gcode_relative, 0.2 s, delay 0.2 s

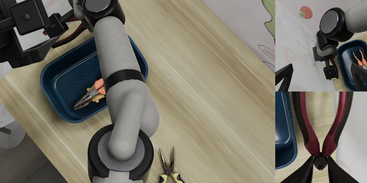R 392 305 103, 8 17 -98, 12 98 17, 22. L 279 255 371, 79 2 -61, -30 -85 -43, 89. Camera 218 -56 1017, 14 16 -98, 75 -66 0

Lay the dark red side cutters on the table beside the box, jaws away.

T1 G91 G1 X-0.8 Y0.9 Z0.4 A0.1 B0.0 C0.2 S0.0
